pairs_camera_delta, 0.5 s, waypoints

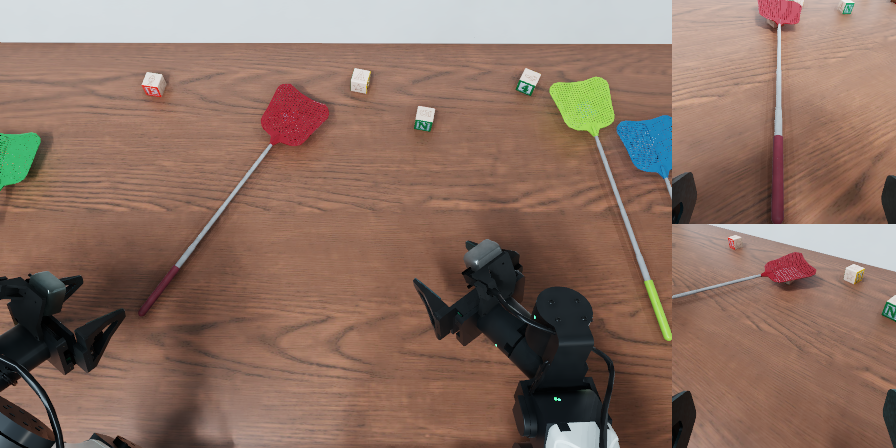R 148 59 782, -55 -58 60, 81 -54 23, 90. L -327 104 797, 59 -49 65, 80 46 -38, 89. Camera 893, -2 -41 -91

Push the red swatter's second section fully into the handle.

R: position x=+0 y=+0 z=+0 rotation rx=+0.1 ry=+0.0 rz=+0.0 grip=+1 | L: position x=-1 y=-3 z=-3 rotation rx=+1.0 ry=-0.2 rz=-0.4 grip=+1
